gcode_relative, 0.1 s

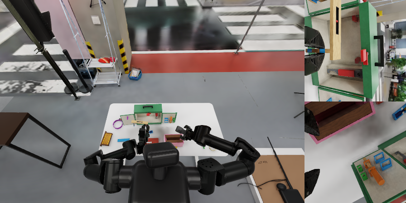R 423 -222 140, 57 15 -81, 77 -44 46, 68. L 468 107 164, 93 -9 -35, -10 -100 0, 8. Camera -114 14 1263, 62 3 -79, 2 -100 -2

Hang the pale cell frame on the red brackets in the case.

T1 G91 G1 X-4.9 Y-8.9 Z-2.5 A-1.9 B1.1 C2.4 S73.4
T2 G91 G1 X3.5 Y-2.4 Z-0.4 A0.1 B-0.3 C1.1 S0.0
